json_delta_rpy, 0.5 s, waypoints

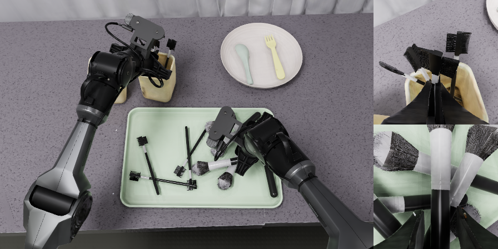R 393 -133 50, 37 -1 -93, 83 -45 33, 30. L 578 93 130, 67 -24 -70, -45 -89 -13, 4. Camera 8 -2 857, 47 1 -88, 1 -100 -1

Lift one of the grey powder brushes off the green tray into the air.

{"right": {"position": {"x": 0.7, "y": -0.2, "z": -1.0}, "rotation": {"roll": 0.0, "pitch": 0.0, "yaw": -0.1}, "grip": 0.00}, "left": {"position": {"x": -0.4, "y": 5.6, "z": -6.5}, "rotation": {"roll": 1.5, "pitch": 1.0, "yaw": 0.1}, "grip": 0.22}}
